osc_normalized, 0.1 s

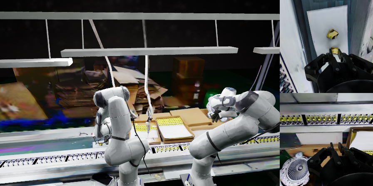R 380 -529 364, 26 0 -97, 0 100 0, 24. L 511 405 119, 15 0 -99, 99 -5 15, 24. Camera -672 244 1124, 91 -11 -40, -12 -99 0

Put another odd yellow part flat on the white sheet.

[0.000, 0.000, 0.000, 0.000, 0.000, 0.000, 0.45, 0.000, 0.000, 0.000, 0.000, 0.000, 0.000, 0.90]
